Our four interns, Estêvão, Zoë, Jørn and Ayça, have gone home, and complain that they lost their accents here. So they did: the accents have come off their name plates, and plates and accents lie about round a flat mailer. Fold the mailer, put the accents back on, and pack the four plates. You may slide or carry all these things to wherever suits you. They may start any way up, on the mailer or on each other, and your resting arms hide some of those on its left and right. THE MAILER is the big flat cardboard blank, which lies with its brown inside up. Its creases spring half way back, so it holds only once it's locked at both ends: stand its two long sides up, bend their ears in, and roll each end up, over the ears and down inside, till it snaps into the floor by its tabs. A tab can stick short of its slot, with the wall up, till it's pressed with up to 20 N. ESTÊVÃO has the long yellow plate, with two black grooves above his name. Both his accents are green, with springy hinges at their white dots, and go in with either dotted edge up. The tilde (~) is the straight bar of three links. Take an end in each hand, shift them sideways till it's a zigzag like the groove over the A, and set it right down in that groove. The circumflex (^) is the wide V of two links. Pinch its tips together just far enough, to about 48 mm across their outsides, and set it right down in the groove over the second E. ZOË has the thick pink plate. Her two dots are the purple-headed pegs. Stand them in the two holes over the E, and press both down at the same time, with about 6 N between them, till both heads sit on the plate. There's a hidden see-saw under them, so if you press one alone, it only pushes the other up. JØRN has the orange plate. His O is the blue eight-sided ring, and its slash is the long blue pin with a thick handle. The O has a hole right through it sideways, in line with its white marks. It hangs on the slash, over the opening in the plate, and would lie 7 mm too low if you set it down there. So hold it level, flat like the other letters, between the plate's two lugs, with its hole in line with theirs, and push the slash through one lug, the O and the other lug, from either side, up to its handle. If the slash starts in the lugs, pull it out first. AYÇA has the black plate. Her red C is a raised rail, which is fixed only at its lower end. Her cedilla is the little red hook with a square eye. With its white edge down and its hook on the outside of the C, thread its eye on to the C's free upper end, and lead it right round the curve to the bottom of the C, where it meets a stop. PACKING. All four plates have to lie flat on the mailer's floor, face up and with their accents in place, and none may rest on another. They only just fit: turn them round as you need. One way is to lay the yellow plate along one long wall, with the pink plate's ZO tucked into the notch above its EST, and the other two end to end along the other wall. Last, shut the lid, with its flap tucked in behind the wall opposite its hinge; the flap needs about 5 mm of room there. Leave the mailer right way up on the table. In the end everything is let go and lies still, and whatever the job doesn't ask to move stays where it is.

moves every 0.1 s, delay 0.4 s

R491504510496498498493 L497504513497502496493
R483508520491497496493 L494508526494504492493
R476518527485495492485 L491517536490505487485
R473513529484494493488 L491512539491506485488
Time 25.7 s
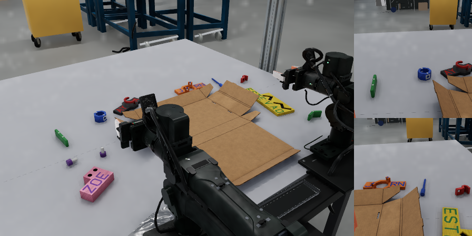C531 R587605509444504583583504555091 L468604427446502584584502554091

R475503526488494497495 L493500537495506488495
R474501526489493498489 L494498539496506487489
R473501528488493499489 L494498542497507487489
R473499527489494499495 L494496540498506488494
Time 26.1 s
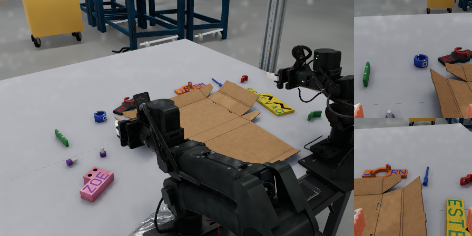C531 R580610517443520580582505557073 L464610436449518584585499552073

R472499528488494500489 L494497541497506487489
R472500529487495500489 L494498543497506486489
R474500527488495500495 L495497541497505487495
R474501528488495500489 L495499542497505486489
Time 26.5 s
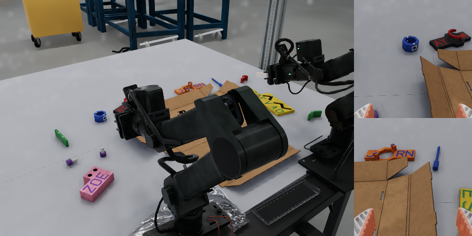C531 R573614524440534573579509561063 L461614446455532584587493549063

R473502530486495500489 L494500544496505485489
R475501528488496501494 L494499541497505486494
R474500529487497501490 L495500542497504486490
R473502530486497501491 L495501544496504485491
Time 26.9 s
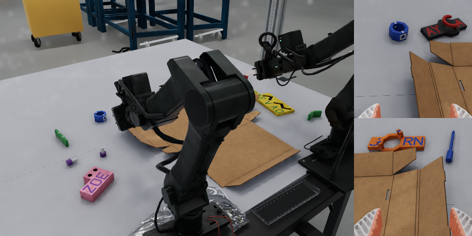C531 R563618534439550562576515563047 L458618459465547581587484547047

R475501529487497501500 L495500542497503487500
R474502529487497501500 L494500543497503486500
R473503531486497501500 L494502544496503485500
R475502529487498502500 L494501542497502486500
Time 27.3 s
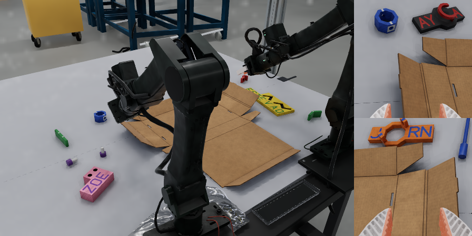C531 R555621543439562550574523563033 L454621471476559577585475546033

R475504529486498502500 L495502542496502486500
R473504530485498502500 L495503544495502485500
R475503529487499503500 L495502542497502487500
R480510524489499503500 L497510536498501488500
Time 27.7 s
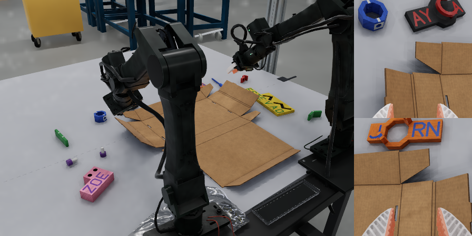C531 R546625552440571537573530561033 L451624482486569572581466548033

R484515520490500503500 L499514530498501490500
R487518517491500503500 L500517526498501491500
R490517514492500502500 L501516522498501492500
R492513512494500502500 L502512520499501493500
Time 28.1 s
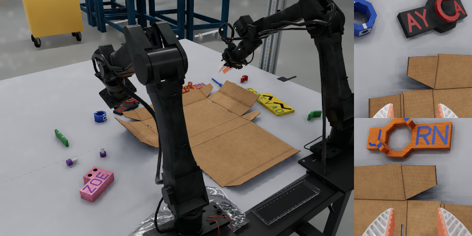C531 R539627559441576525573537558033 L448627492496575566577460550033

R493509511496500502500 L502509518500501495500
R495508509496501502500 L502507515501500496500
R497508508496501502500 L503507513501500496500
R497509507496501502500 L503507512500500496500
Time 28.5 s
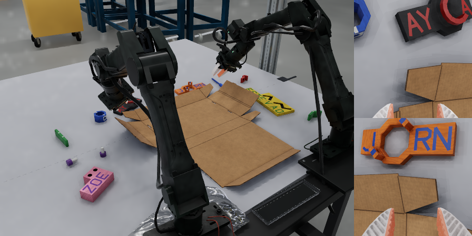C531 R535634563441579518572542555033 L447633498502578562574457552033

R497509507496501502500 L502508513500501496500
R497510507496501502500 L502508512500501496500
R498508506496501502500 L503507511500501496500
R499505505497501502500 L503504509501500497500
